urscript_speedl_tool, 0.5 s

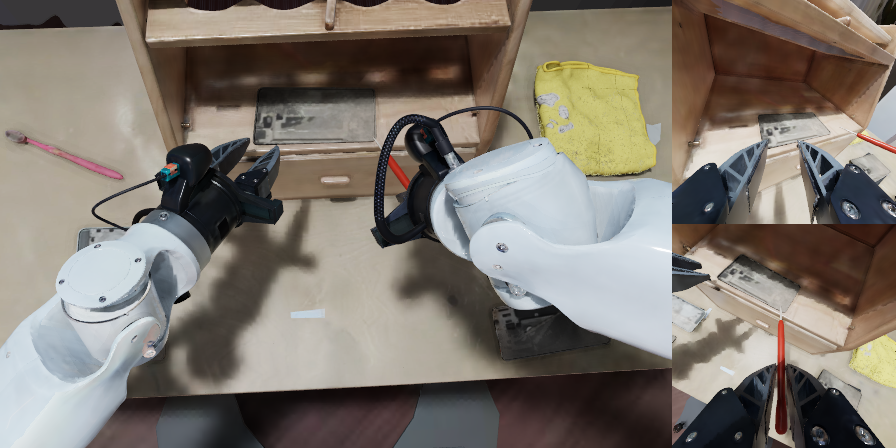R 102 605 218, -17 90 40, 87 -5 49, 10. L -78 624 281, 43 42 80, 90 -25 -36, 36. Camera 835, 1 96 30, 100 -2 0

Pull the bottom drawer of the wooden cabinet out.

speedl(in_tool([-0.117, -0.002, 0.012, -0.03, 0.27, 0.08]), a=5) # right
rq_move(255) # right
speedl(in_tool([-0.050, 0.032, -0.008, -0.14, 0.07, -0.63]), a=5) # left
rq_move(142) # left
